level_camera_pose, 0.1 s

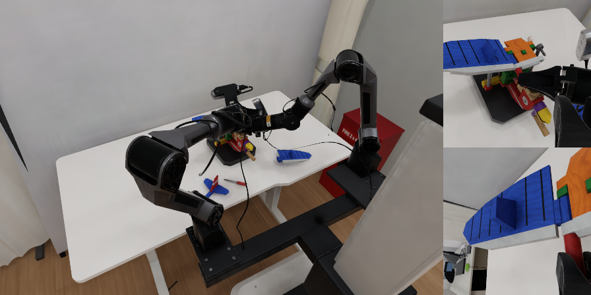R 54 664 826, -89 38 24, 44 87 24, 12. L 48 521 717, 11 55 83, 98 -21 2, 17. Camera 840, 0 68 73, 100 0 0
R513666457411538524544587524012 L512630429511555583598479502017

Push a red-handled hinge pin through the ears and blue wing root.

R513666457411538524544587524027 L512630429511555583598478502016
